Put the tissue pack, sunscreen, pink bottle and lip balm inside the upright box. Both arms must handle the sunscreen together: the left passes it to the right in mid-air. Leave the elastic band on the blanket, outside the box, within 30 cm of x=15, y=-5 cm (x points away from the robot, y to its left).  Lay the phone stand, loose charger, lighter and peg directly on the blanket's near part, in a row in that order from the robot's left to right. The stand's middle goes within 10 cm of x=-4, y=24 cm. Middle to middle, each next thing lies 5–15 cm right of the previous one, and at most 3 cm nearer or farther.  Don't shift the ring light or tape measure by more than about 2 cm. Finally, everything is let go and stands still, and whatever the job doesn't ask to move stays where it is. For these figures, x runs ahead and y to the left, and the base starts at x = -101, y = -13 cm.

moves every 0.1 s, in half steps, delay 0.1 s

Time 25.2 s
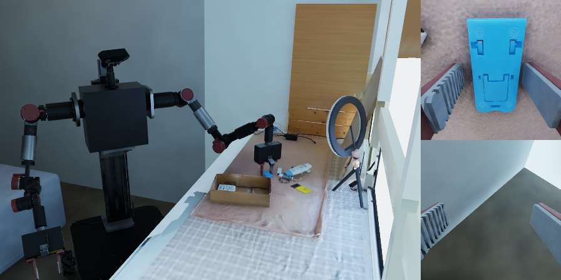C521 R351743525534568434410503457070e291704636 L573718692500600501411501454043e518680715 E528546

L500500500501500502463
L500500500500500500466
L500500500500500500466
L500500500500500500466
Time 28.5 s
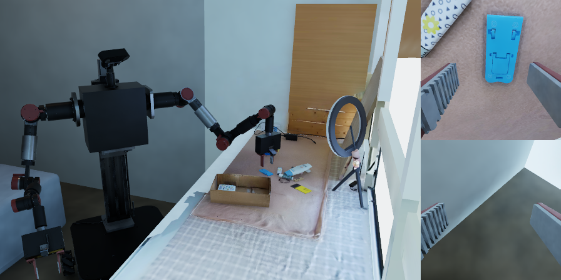C521 R351743525534568434410503457070e291704636 L574708700500600501418500443058e521677716 E528546

L496522488500506500500
L495526486500508500500
L496526488500506500500
L497518492
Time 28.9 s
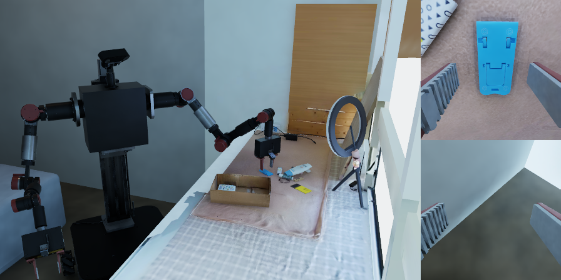C521 R351743525534568434410503457070e291704636 L574713697500600501415501447058e519679716 E528546

L498520497
L500526500
L498520501
L498512501
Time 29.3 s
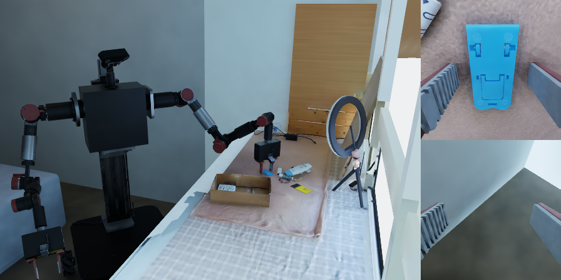C521 R351743525534568434410503457070e291704636 L573717696500600501415501447058e518680716 E528546

L500506500500502500460
L500502500500502500460
L500500500500500500460
L500500500500500500464
